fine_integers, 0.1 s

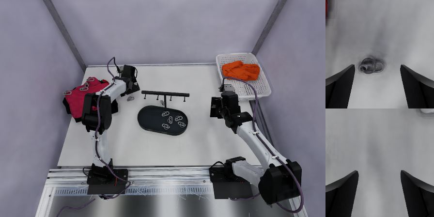R 295 -267 147, 75 -4 -66, -2 -100 3, 59. L 492 226 63, 58 19 -79, 38 -92 6, 66. Camera -177 13 955, 52 1 -86, -1 -100 -2
29464,-26714,14655,28310,-181,12819,5947,49235,22593,6331,-28460,-5898,-9847,6572

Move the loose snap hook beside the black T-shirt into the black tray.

28624,-26550,14366,28767,55,12441,6032,49247,22620,6311,-28451,-5901,-9864,6576
